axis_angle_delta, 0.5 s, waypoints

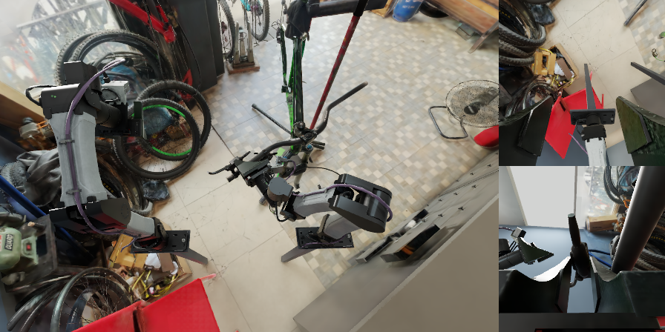R 233 11 1200, 86 51 0, 5 -8 -100, 25. L 277 350 1324, 46 -2 -89, -3 -100 1, 87. Camera -138 -6 1908, 45 -3 -89, -3 -100 1

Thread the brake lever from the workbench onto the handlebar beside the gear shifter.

right position: 1.9 -0.4 -0.5; rotation: -0.62 0.78 0.05 17.2; gripper: 0.0
left position: 0.0 0.0 0.0
